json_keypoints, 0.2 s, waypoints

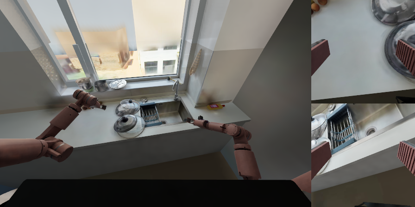R 570 -250 260, 68 32 -66, -4 -88 -47, 81. L 693 479 285, 53 17 -83, 1 -98 -19, 81. Base. Camera 55 2 898, 75 1 -66, 0 -100 0
{"right": {"points": [489.2, -288.5, 339.2, 572.4, -205.2, 283.4, 568.2, -294.6, 235.8]}, "left": {"points": [630.0, 459.1, 384.8, 693.8, 429.4, 275.1, 693.2, 528.9, 294.7]}, "base": [0.0, 0.0, 0.000]}

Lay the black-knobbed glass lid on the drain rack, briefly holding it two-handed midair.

{"right": {"points": [489.1, -288.5, 339.1, 572.4, -205.3, 283.3, 568.2, -294.6, 235.8]}, "left": {"points": [630.2, 459.1, 384.9, 694.1, 429.6, 275.2, 693.3, 529.1, 294.9]}, "base": [10.7, -0.4, -0.008]}
